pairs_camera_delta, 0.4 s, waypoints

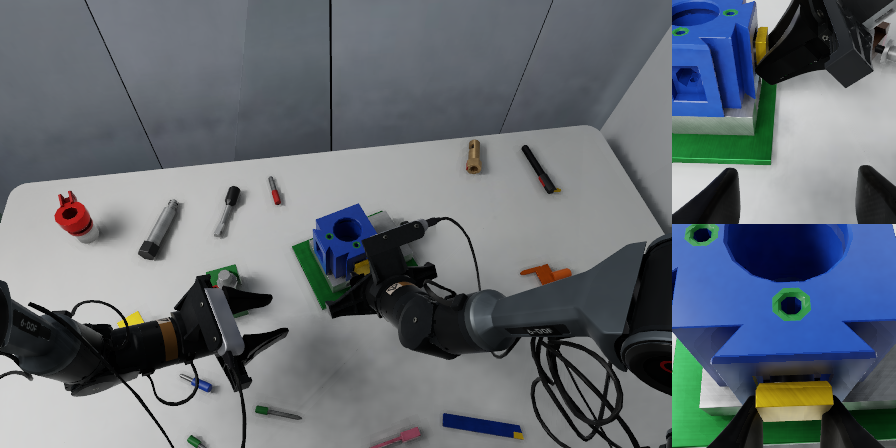R 45 80 724, -28 -15 95, 92 -32 22, 25. L -91 128 643, 82 -10 57, 45 73 -51, 52. Camera 710, 0 -55 -83

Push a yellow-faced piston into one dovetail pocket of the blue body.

R: position x=+0 y=+0 z=+0 rotation rx=-0.1 ry=+0.3 rz=+0.7 grip=+13 | L: position x=+0 y=+0 z=+0 rotation rx=+0.0 ry=+0.1 rz=+0.2 grip=-1
